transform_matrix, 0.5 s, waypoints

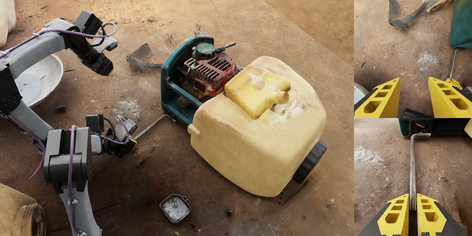R 271 127 11, 75 14 -64, 22 -98 5, 10. L 287 344 198, 38 14 -91, 34 -94 0, 47. Camera 97 -489 986, 31 51 -80, 86 -52 0
right matrix: 0.622 0.215 0.753 0.271 0.174 -0.975 0.135 0.127 0.763 0.047 -0.644 0.011; gripper: 0.010
left matrix: 0.859 0.342 0.381 0.287 0.311 -0.940 0.144 0.344 0.407 -0.005 -0.913 0.198; gripper: 0.047

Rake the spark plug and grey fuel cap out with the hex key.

right matrix: 0.619 0.202 0.759 0.211 0.151 -0.979 0.137 0.079 0.771 0.029 -0.636 0.022; gripper: 0.000
left matrix: 0.855 0.349 0.383 0.288 0.317 -0.937 0.146 0.344 0.410 -0.004 -0.912 0.198
